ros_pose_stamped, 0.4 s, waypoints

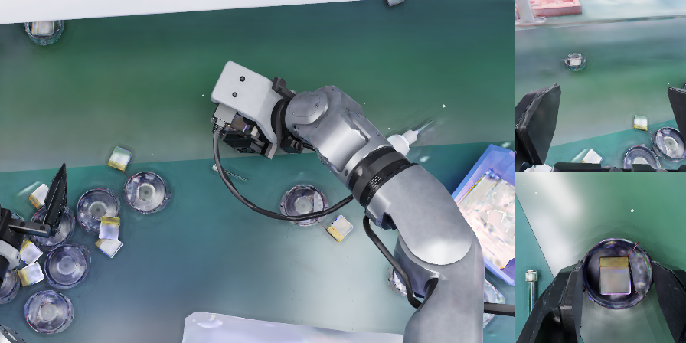R 378 -7 14, 26 56 -78, 89 -45 -2, 48. L 300 215 148, 92 -25 -30, -25 -97 5, 80. Camera 101 -16 952, 22 -1 -98, -6 -100 0
right_pose: {position: {x: 0.3778, y: -0.0071, z: 0.0138}, orientation: {x: -0.806, y: -0.492, z: -0.274, w: 0.182}}
right_gripper: {position: 0.0483}
left_pose: {position: {x: 0.3004, y: 0.2151, z: 0.1481}, orientation: {x: 0.802, y: -0.085, z: 0.584, w: 0.093}}
left_gripper: {position: 0.0798}

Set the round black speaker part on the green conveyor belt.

right_pose: {position: {x: 0.3776, y: -0.0076, z: 0.0134}, orientation: {x: -0.802, y: -0.499, z: -0.273, w: 0.181}}
right_gripper: {position: 0.0641}
left_pose: {position: {x: 0.3004, y: 0.2151, z: 0.1483}, orientation: {x: 0.802, y: -0.085, z: 0.584, w: 0.093}}
